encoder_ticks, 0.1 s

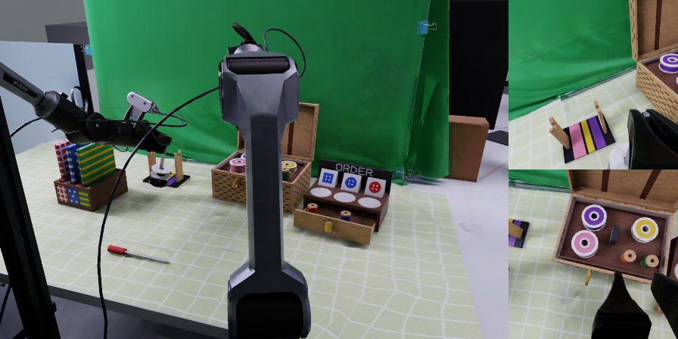R joints 25 109 -98 -10 52 20, 468 -123 196, 53 8 -84, 14 -99 -1, 33. L joints -26 101 -52 -24 -24 33, 454 119 164, 90 -25 -37, -34 -92 -21, 9. Camera -370 -413 490, 87 31 -39, 34 -94 0
2333,3286,935,1931,2637,2276,33,1750,3195,1459,1770,1772,2418,9

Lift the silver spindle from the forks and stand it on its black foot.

2333,3286,935,1931,2637,2276,34,1790,3241,1510,2006,1621,2115,0
